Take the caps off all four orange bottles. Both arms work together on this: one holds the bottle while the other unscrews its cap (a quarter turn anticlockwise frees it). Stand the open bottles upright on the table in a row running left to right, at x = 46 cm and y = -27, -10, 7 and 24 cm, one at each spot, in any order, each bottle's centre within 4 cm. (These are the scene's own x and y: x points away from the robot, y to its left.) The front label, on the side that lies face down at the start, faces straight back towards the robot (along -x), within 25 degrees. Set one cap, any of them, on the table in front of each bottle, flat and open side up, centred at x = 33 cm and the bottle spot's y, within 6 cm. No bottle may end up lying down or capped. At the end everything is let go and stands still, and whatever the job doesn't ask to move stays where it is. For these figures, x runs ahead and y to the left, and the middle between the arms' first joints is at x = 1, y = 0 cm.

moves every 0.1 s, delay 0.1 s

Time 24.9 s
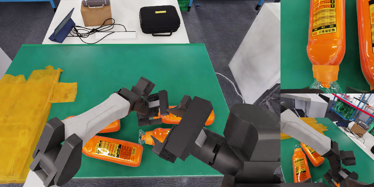C553 R514597294430535563554468578072 L514668343556580519502522402074

hold
L501497502
L501497502
L501497502
L501497502
L501497502
L501496502
L502496501501502500500
L502496501
L502496501
L502496501
L502496501
L502496501
L502496501
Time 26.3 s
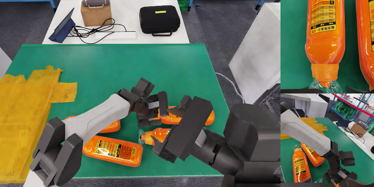C553 R514597294430535563554468578072 L513669342556581519502521402074

L502496501
L502498501
hold
hold
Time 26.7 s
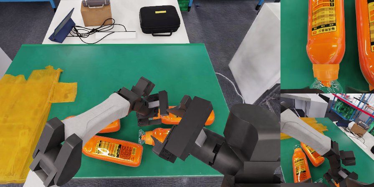C553 R514597294430535563554468578072 L513668342556581519501522402074

hold
hold
L503503501
L505504502
L505505502
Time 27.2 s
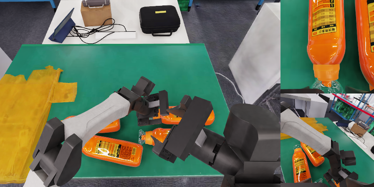C553 R514597294430535563554468578072 L514667343556580519501523403074

L501509499
L498512496
L497512496
L497511497
